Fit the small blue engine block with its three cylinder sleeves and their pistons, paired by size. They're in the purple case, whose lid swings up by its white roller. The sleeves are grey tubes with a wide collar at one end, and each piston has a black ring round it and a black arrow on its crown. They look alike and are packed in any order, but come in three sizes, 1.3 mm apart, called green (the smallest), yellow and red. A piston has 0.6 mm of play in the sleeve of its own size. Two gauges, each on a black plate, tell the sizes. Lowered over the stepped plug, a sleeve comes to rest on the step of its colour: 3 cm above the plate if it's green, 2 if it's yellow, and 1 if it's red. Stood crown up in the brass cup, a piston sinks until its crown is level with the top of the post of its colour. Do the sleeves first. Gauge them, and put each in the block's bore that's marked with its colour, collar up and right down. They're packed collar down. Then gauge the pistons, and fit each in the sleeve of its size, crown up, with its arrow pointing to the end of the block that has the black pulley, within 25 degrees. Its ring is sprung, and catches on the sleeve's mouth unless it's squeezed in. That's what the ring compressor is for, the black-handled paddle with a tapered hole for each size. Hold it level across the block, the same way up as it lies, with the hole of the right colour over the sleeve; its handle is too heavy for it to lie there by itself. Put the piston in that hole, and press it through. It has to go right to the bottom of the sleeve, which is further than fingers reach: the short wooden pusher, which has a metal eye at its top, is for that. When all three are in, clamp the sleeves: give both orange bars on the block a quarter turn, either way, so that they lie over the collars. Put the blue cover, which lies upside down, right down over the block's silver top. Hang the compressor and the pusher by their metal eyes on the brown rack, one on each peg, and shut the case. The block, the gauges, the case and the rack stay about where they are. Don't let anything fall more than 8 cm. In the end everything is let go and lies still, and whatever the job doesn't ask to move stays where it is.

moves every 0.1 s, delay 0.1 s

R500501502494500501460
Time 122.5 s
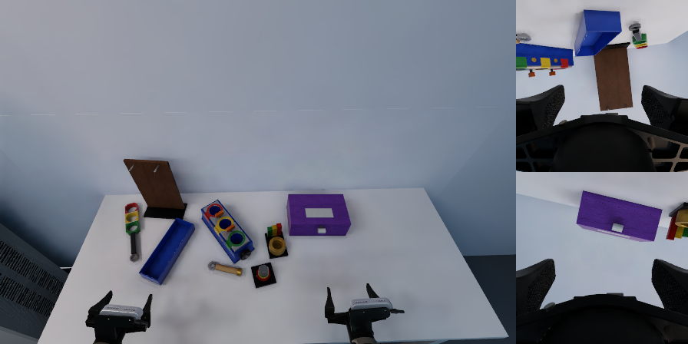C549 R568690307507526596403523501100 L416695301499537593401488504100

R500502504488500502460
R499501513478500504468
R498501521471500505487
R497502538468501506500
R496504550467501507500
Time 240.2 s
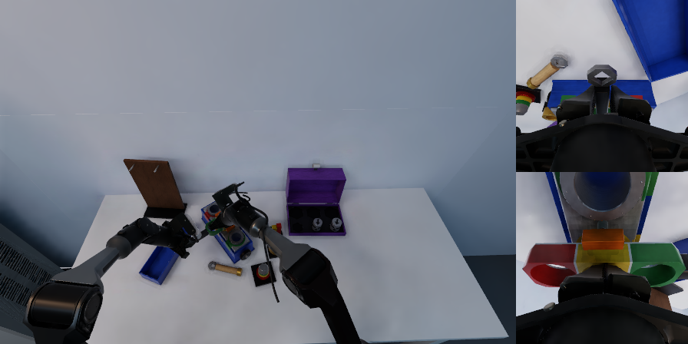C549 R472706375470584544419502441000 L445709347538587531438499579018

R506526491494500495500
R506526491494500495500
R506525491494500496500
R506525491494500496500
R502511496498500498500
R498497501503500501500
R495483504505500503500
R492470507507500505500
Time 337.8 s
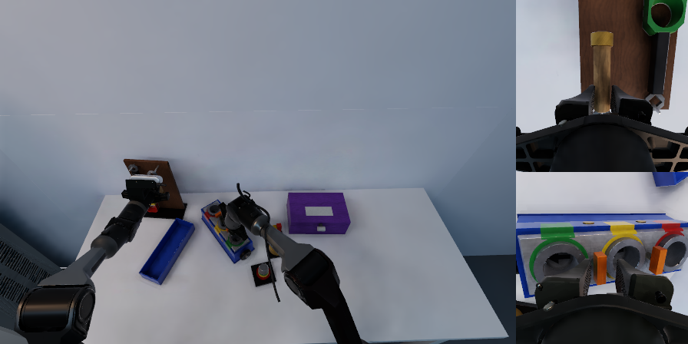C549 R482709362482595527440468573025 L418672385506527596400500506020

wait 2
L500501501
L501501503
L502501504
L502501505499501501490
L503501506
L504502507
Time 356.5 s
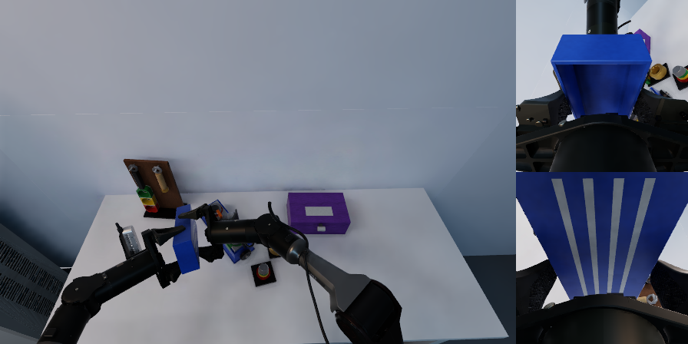C549 R457663330407534514478418552097 L459649319576520561519584449076

R501501500501499500463
R500500500501499501463
R500500501501499501477
R501501501501500500485
R501501500500500500485
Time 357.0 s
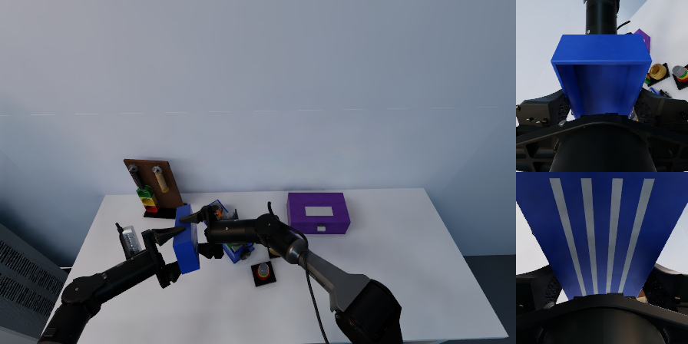C549 R457663331407534514478417552076 L459649319577520561519584449076

R501501500500500500485
hold
hold
hold
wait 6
L500500500499499499523
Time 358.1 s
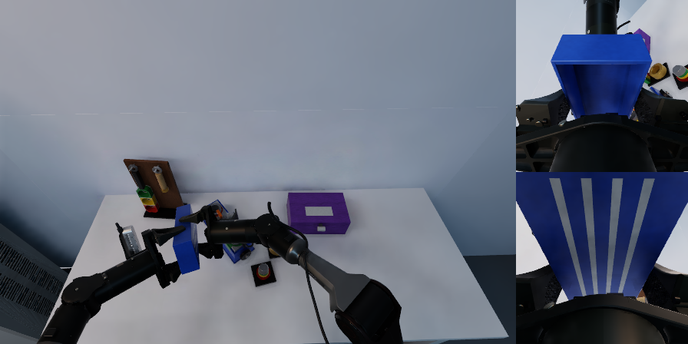C549 R457662331407533514478417551076 L459649319576520561518584449076

L500500500499500499523
L500500501500499500515
R499495500 L500504501
R499494500 L500504501
R499494500 L500504500
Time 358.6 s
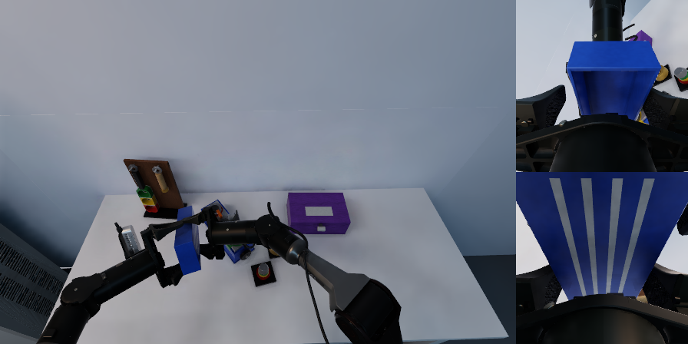C549 R457665331407535514477418552076 L460648319576519562520584449097

R499495500 L500503500
R507494512503497500490 L490502495502496500500
R516494524505495498490 L480501491505491500500
R527501544511490493490 L467501488509484501500
R534509557516486487490 L460501486512479502500
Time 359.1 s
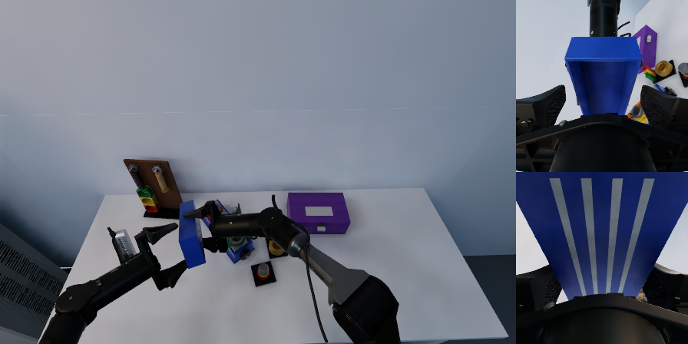C549 R460663337407535512475416547076 L456647317572517567523586454097

R531519555521484481490 L450510498509474503500
R526525548525484477490 L442519510505471503500
R517530537527485474490 L437527520498473501500
R512531531527486473490 L437531525493476498500
R509532526527488472490 L446529523491483495500
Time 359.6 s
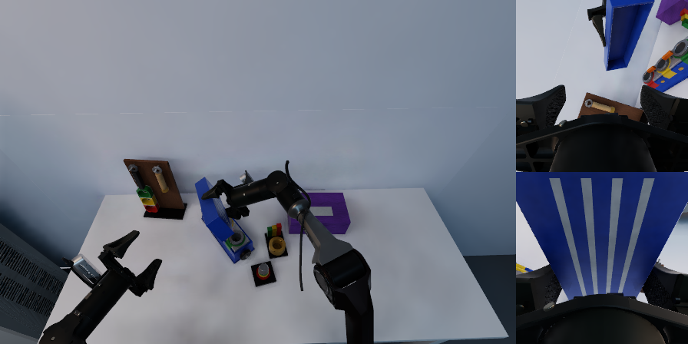C549 R471669361417556508445417512076 L432652318539511591533591474097

R507533524527489472490 L452528522490487493500
R504534520527489472490 L466521515493493494500
R501535517527488471490 L478515510495496495500
R499536516527488471490 L490509504497499496500
R499535517528487472490 L497505502498501497500
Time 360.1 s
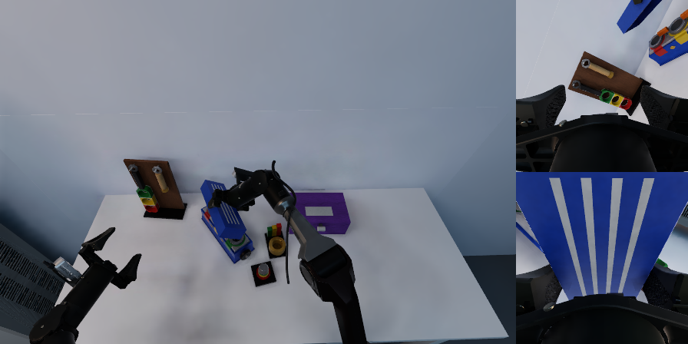C549 R475684370446581521417452471076 L414660326524519595544586472097

R499535517528486472490 L501503500
R499536515527484472490 L501502500
R499539511522485476490 L501502500
R500541509517486480490 L501502500
R498534507511491489490 L501502500
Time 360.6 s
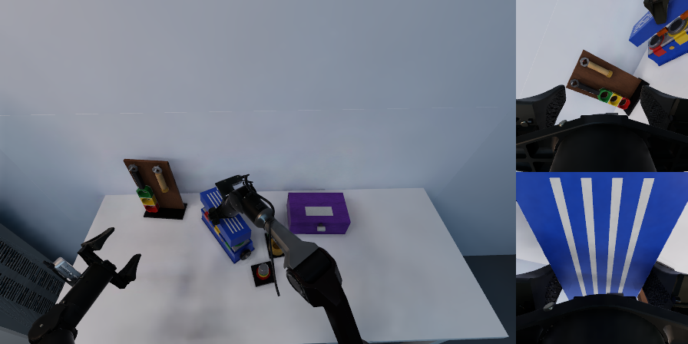C549 R474696374468587537417492445076 L414660326525519595545585471097

R497526505507495495490
R495512504505498499490
R495503503505498501490
R494498503504499501490
R494497502504499501490
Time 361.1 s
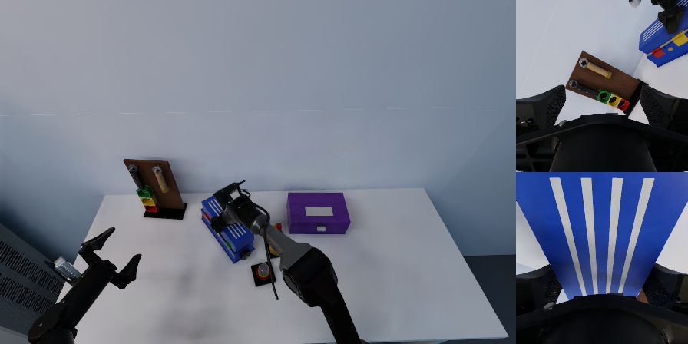C549 R474705374472587540419502441076 L414661326526519595545584471097

R495496501503499501490
R495496501503499501490
R496497501503499501490
R497497501
R499497501
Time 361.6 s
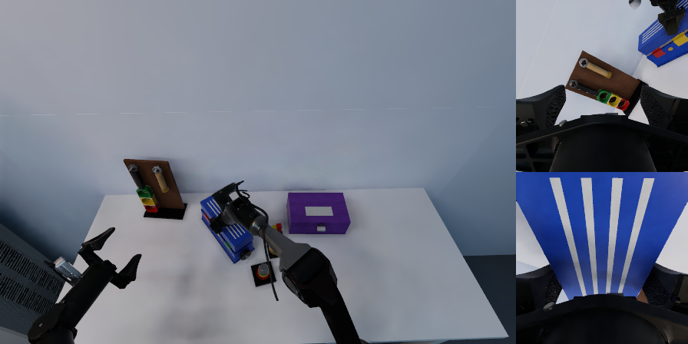C549 R473706375472586542420503440076 L414661326526519595545584471097

R499496501
R500496500
R500497500
R500497500
hold
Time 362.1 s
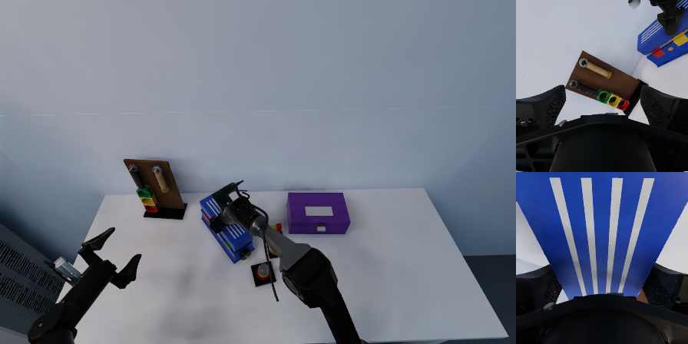C549 R473705375471586543420503440076 L414661326526519595545584471097

hold
hold
R499503500500500501490
R497506500501500502490
R498508500
R498508499
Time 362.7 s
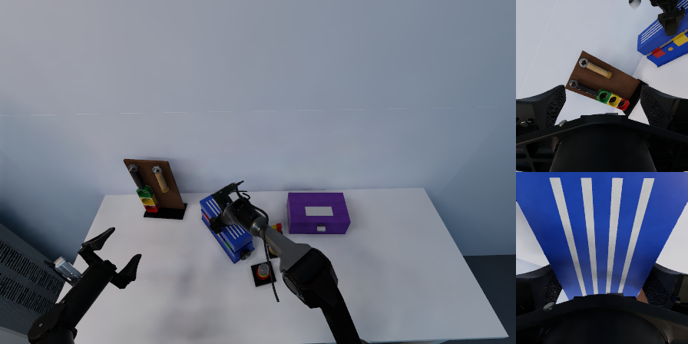C549 R473706375470585544420503440076 L414661326526519595545584471097

R498508499
R498507499
R499506500
R499504500
R500503500
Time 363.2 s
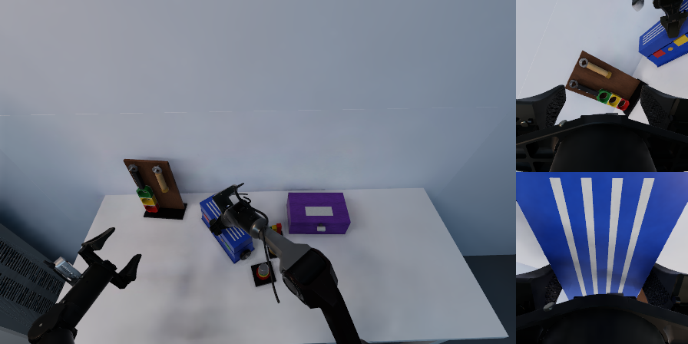C549 R472708375470584544420503440076 L414661326526519595545584471097

R500504499
R500504499
R500503500
R499502500
R499502500
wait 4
R500501500500500500521
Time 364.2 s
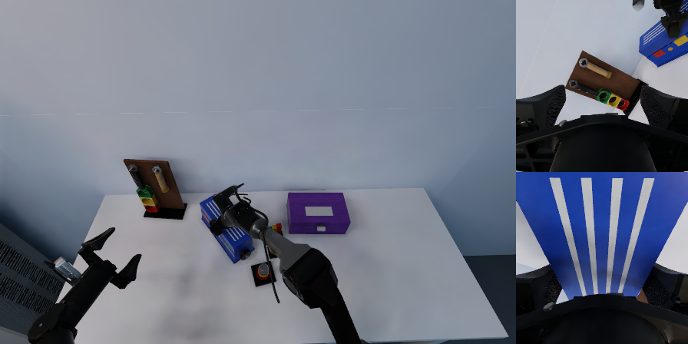C549 R472708374470585544420503440076 L414661326526519595545584471097

R500501500500500500521
R500501500500500500515
R501502499
R501503499
R501503499
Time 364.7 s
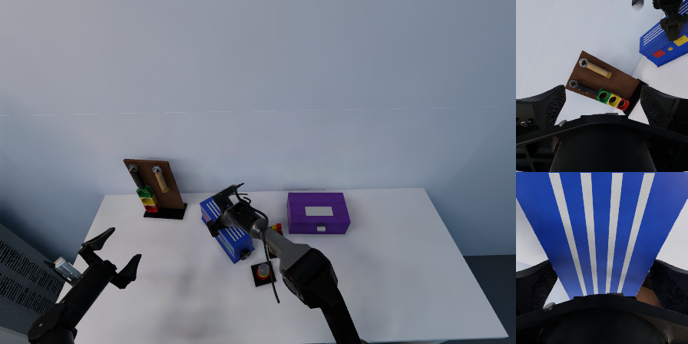C549 R472708375469584545420503440095 L414661326526519595545584471097

R501502499
R501489499
R500475500
R505465497
R510460494501501501500
R533463483501503501500
R554465474502505501500
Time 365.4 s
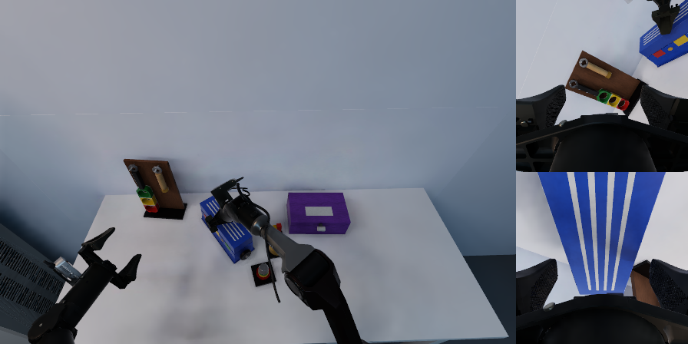C549 R473698374468583545420502440095 L414661326526519595545584471097

R571473468502508501500
R576477467503509502500
R576481466505510503500
R576483465507511504500
R575483465509513505500
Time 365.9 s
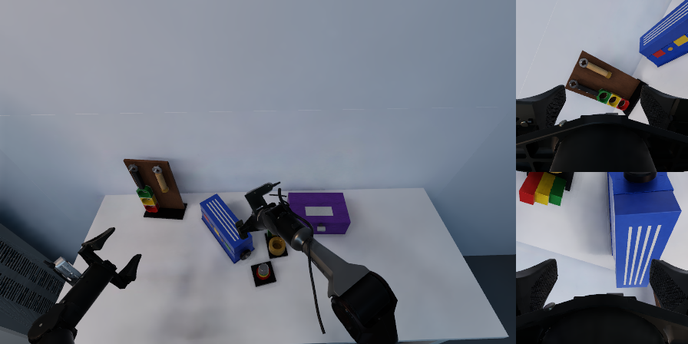C549 R503686361472581552414502449095 L414661326526519595545584471097

R576483465510514505500
R570484468512514505500
R564486471513514504500
R547489479511511503500
R532492486508508503500
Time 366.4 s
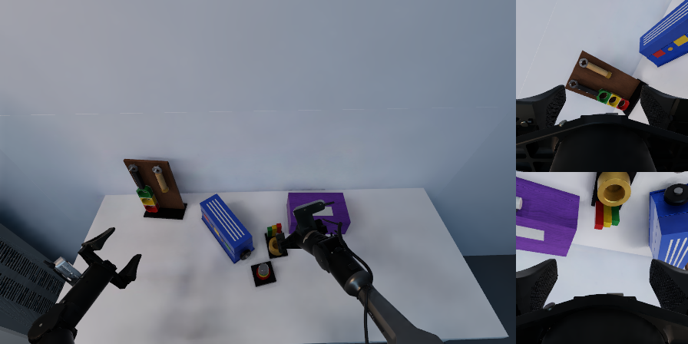C549 R533679347478570568406502467095 L414661326526519595545584471097

R517496493505504502500
R509499497503502501500
R504500498
R503500499
R502501499
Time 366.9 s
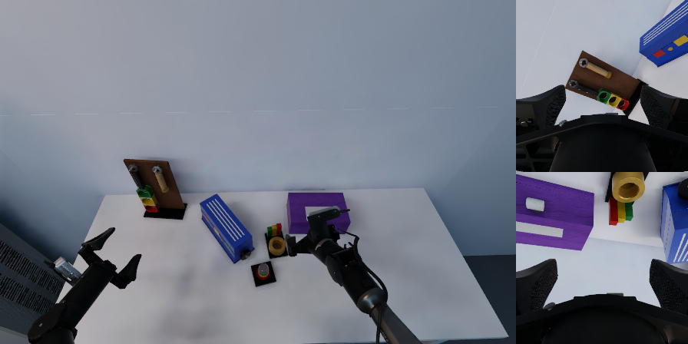C549 R539677345479566573404502471095 L414661326526519595545584471097

R503501499
R502501499
hold
hold
hold
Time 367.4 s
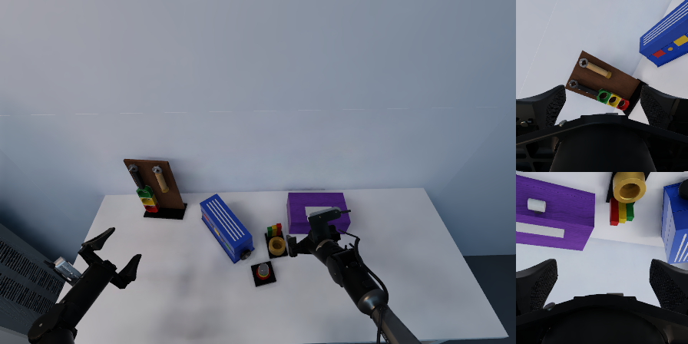C549 R539678344480565573404502472095 L414661326526519595545584471097

hold
hold
hold
hold
hold
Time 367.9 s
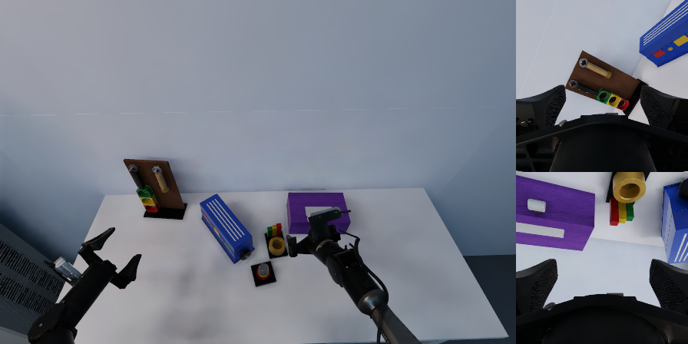C549 R539678344480565573404502472095 L414661326526519595545584471097

hold
hold
hold
hold
hold
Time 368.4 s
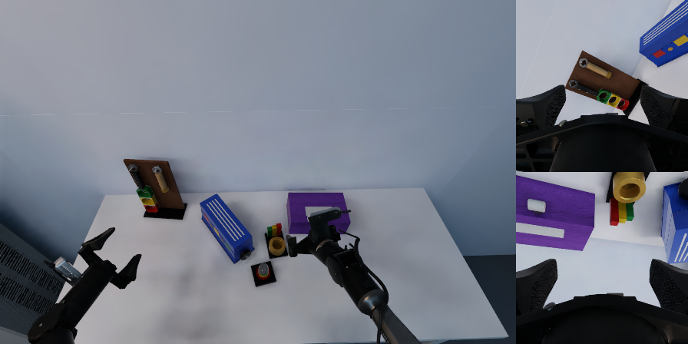C549 R539678344480565573404502472095 L414661326526519595545584471097

done
